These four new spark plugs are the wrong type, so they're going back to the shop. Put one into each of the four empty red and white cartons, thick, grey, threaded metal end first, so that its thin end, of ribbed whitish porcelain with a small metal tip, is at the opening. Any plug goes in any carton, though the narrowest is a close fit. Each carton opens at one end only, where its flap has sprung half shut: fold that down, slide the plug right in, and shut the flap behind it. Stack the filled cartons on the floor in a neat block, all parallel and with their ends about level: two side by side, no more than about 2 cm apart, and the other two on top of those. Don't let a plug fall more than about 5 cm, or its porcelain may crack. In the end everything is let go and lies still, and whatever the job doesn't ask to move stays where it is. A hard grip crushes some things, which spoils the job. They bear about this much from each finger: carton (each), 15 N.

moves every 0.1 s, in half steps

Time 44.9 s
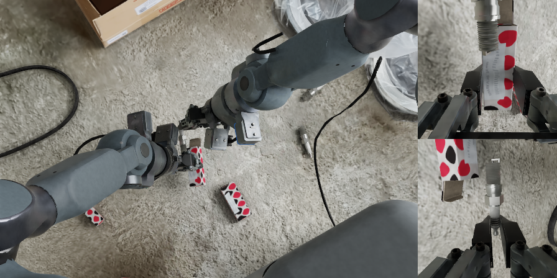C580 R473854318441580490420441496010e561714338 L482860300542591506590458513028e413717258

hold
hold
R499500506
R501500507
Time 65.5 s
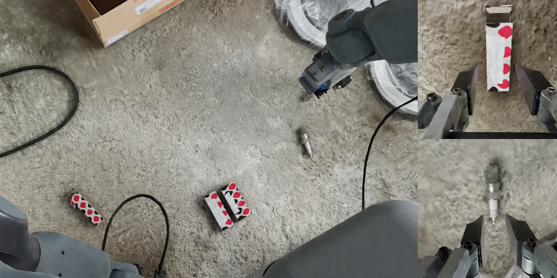C580 R554861345499600502441497580024e601710333 L448863235502600500496500400040e409707258

R504522502 L502530496
R503520504 L502524501
R503520504 L501520503
R501518503 L504518502
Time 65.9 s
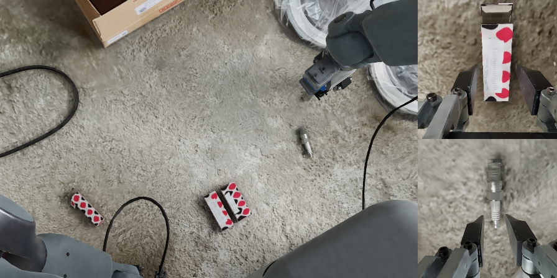C580 R555865346499600502441497580024e600713332 L448868235501600500496500400040e410711258

R500514504 L504518502e514514511
R498510504 L504512502e515508514
R499510502 L500504500
R498512499
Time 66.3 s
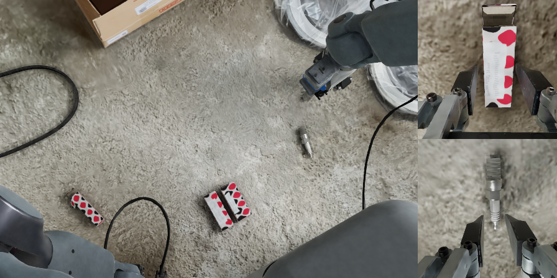C580 R555867346499600503441497581024e599714332 L448869235502600500496500400040e412712260

R496514498
R496510498
R497504501
hold
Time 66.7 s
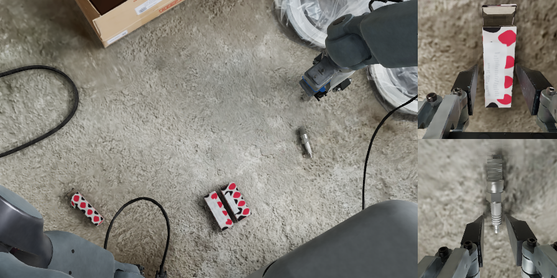C580 R555869346499600503441497581024e598715332 L448869235502600500496500400040e412712260

hold
R496500500
R496500500
hold
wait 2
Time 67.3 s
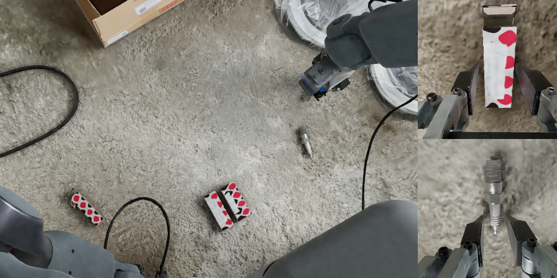C580 R555869346499600502441497580024e598716332 L448869235502600500496500400040e412712260

R500500500500502500476 L500500500500500500495
R500500500500502500476 L500500500500500500495
R500500500501500498485 L500500500500500500492
R503500499501500498492 L500500500500500500492
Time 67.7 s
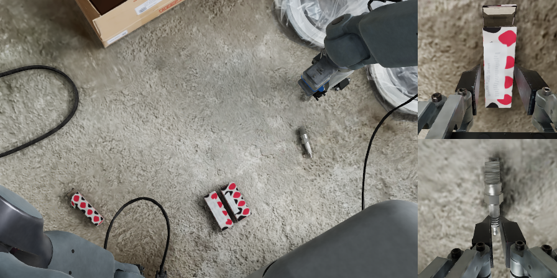C580 R554869346499600503441497581009e597716332 L448869235502600500496500400033e412712260

R501500498500500500492 L500500500500500500492
R501500498500500500492 L500500500500500500492
L500500500500500500492
L500500500500500500492
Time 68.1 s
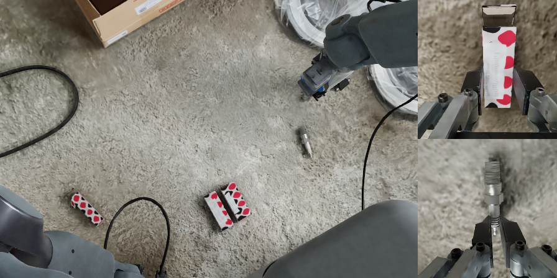C580 R554869346499600503441497581009e598716332 L448869235502600500496500400028e412712260

L500500500500500500495
L500500500500500500495
R496480498 L509468518500500500506
R492458498 L518436535
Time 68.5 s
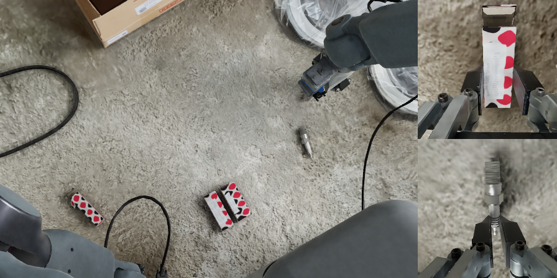C580 R554866346500600503441497581009e598714332 L449866237501600499496499400028e411710259

R466448492506488505492 L516452532503460499500
R444452487510476511492 L511482514501418498500
R451468477506480510492 L502500496498432499500
R450482480507482508492 L505500507503436499500
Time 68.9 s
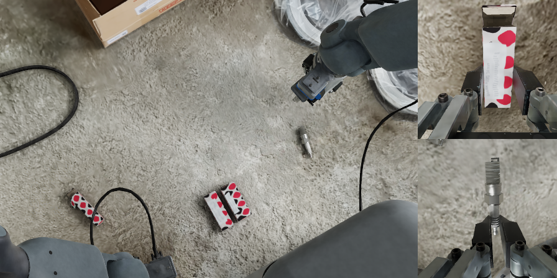C580 R546859344493599509432489573009e600709333 L450861240502600500540500408028e403707249

R438490481509478509492 L504500506502420501500
R441494480506480510492 L501500498500432500500e475514437
R441492480506480510492e492510498 L516500523496458494500e494504484
R436492480508476511492e492512498 L522500542494468490500
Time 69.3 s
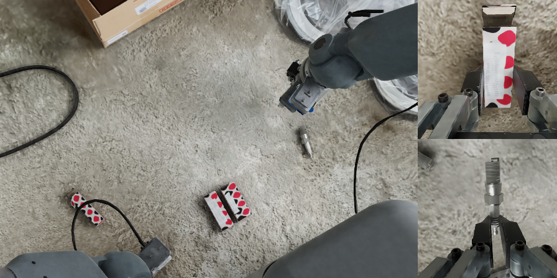C580 R535857341486598513423481560009e598710334 L452861241504600498574496433028e399710239

R440494478504480511492 L514500549496476494500
R443494479504482511492 L520498556496480494500
R443494486506480512492 L529498560494478490500e514500531
R437494479506478512492 L532500573495476491500e516500536
